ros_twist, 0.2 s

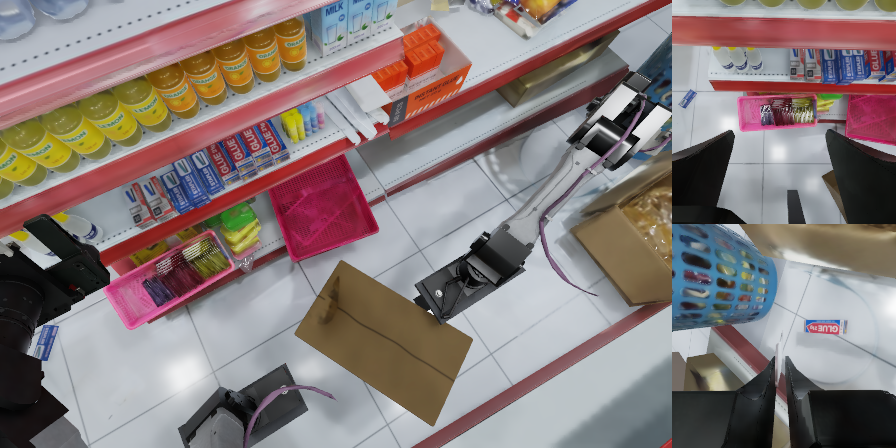R 107 -907 348, -44 -71 -55, -33 70 -64, 7. L 276 319 733, 84 1 -54, 1 -100 -1, 87. Camera 14 59 1154, 30 -17 -94, -50 -87 0

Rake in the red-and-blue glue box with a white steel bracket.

right_twist: {linear: {x: -0.018, y: 0.001, z: -0.054}, angular: {x: 0.00, y: 0.00, z: 0.00}}
right_gripper: {position: 0.000}
left_twist: {linear: {x: 0.000, y: 0.000, z: 0.000}, angular: {x: 0.00, y: 0.00, z: 0.00}}
left_gripper: {position: 0.087}
